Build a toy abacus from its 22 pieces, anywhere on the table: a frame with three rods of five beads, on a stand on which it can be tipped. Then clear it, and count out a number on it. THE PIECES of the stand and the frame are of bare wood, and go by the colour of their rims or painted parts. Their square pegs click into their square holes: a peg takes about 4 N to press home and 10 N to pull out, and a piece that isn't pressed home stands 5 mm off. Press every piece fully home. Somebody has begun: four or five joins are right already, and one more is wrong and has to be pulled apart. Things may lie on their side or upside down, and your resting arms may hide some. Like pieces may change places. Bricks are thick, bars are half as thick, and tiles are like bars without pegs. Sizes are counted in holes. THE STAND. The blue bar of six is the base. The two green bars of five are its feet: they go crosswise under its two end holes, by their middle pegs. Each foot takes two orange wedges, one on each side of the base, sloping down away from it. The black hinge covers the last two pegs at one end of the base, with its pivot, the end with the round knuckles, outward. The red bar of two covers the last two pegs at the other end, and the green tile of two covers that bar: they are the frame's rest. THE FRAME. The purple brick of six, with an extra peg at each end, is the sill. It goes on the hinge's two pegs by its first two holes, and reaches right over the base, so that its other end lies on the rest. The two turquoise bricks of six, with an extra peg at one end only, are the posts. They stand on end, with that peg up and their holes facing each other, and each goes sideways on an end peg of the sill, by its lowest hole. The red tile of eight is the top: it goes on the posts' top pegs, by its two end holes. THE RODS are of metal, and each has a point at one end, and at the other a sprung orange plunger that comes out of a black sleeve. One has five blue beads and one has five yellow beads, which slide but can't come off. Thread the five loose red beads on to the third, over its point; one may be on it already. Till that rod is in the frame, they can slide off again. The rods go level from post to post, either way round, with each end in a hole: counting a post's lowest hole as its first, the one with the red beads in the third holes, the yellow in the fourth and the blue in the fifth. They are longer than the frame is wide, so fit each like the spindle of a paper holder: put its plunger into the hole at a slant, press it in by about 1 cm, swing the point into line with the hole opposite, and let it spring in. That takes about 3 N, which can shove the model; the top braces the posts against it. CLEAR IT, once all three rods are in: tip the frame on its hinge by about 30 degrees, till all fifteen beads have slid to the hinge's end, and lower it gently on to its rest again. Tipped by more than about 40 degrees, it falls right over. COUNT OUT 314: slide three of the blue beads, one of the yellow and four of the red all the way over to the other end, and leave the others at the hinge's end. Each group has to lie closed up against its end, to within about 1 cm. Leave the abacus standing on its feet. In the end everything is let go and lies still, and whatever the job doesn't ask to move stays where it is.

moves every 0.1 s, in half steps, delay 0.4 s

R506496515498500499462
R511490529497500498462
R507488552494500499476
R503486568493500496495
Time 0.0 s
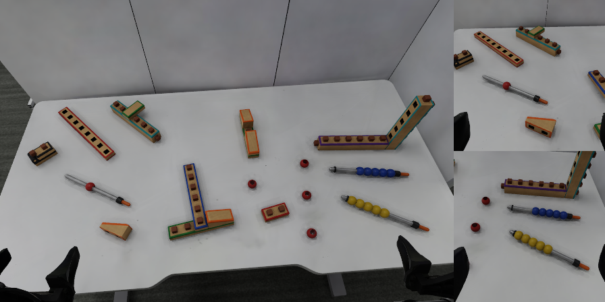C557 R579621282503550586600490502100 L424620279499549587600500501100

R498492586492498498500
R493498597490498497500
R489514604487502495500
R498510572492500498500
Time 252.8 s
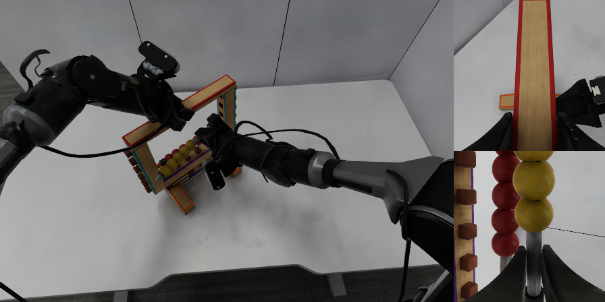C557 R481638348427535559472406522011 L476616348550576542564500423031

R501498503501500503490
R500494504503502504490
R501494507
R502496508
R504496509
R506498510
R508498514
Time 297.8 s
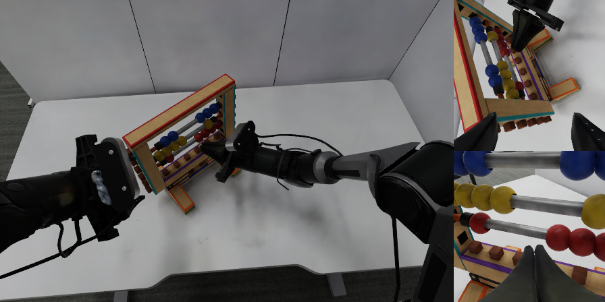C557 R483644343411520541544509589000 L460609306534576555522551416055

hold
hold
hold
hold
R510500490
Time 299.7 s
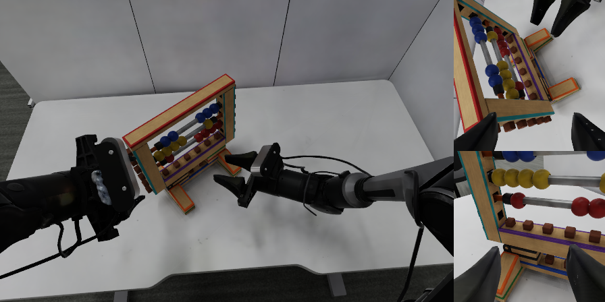C557 R493643328410518540542510590050 L460609306534576555522551416055

hold
hold
hold
hold
hold
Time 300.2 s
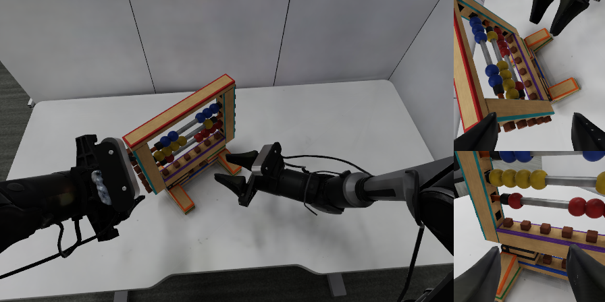C557 R494643329411518541543510590050 L460609306534576555522551416055

hold
hold
hold
hold
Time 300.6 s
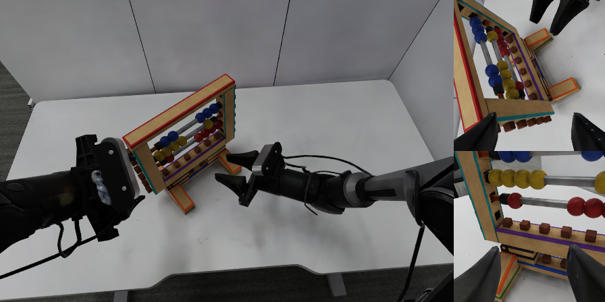C557 R494643329411518541543510590050 L460609306534576555522551416055

hold
hold
hold
hold
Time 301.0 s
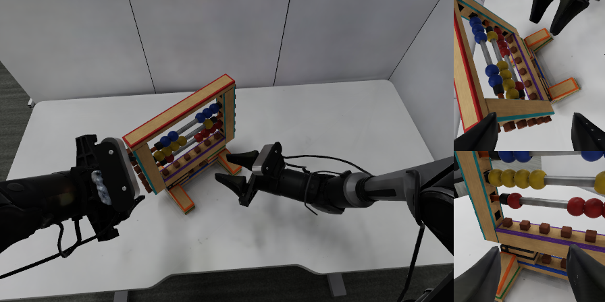C557 R494643329411518541543510590050 L460609306534576555522551416055

hold
hold
hold
hold
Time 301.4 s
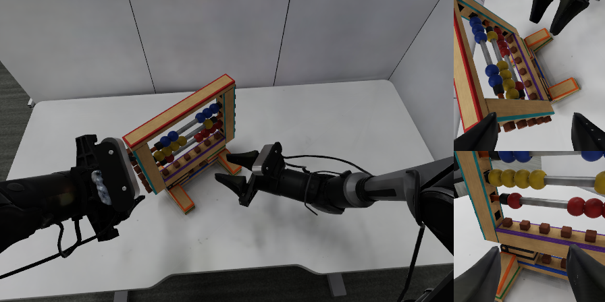C557 R494643329411518541543510590050 L460609306534576555522551416055

done
